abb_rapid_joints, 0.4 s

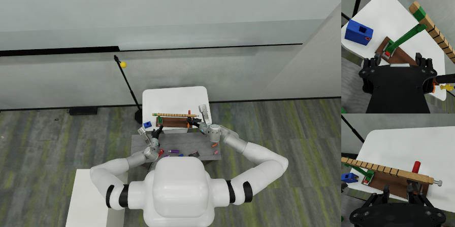R joints 42 59 -71 -114 96 18 -32, 445 -128 243, 60 39 -70, 27 -92 -28, 29. L joints -25 39 83 -94 -93 -41 38, 428 120 128, 83 -12 -55, 29 -75 60, 70. Camera 37 14 1368, 38 0 -93, -4 -100 -2
T_ROB_R: MoveAbsJ [42.3,58.7,-71.2,-113.7,95.7,17.6,-31.8], vmax, fine, tool0;
T_ROB_R: g_MoveTo 28.7;
T_ROB_L: MoveAbsJ [-25.3,38.9,83.0,-94.2,-93.0,-41.1,38.0], vmax, fine, tool0;
T_ROB_L: g_MoveTo 70.0;

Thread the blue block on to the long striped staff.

T_ROB_R: MoveAbsJ [42.1,58.8,-71.3,-113.8,95.6,17.5,-31.9], vmax, fine, tool0;
T_ROB_R: g_MoveTo 29.2;
T_ROB_L: MoveAbsJ [-27.1,39.7,83.9,-93.9,-91.9,-38.3,41.7], vmax, fine, tool0;
T_ROB_L: g_MoveTo 70.6;
